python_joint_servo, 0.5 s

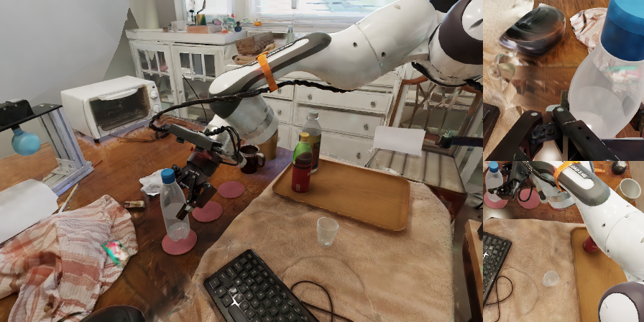R joints -19 56 34 -80 36 134 72, 757 232 120, 12 81 -58, 99 -14 2, 53. Camera 378 525 532, 45 -72 -53, -85 -52 -2
arm.servo_j([-0.330, 0.976, 0.594, -1.389, 0.626, 2.345, 1.251])
arm.gripper.move(0.053)

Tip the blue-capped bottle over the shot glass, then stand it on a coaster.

arm.servo_j([-0.301, 1.057, 0.571, -1.311, 0.616, 2.353, 1.263])
arm.gripper.move(0.013)
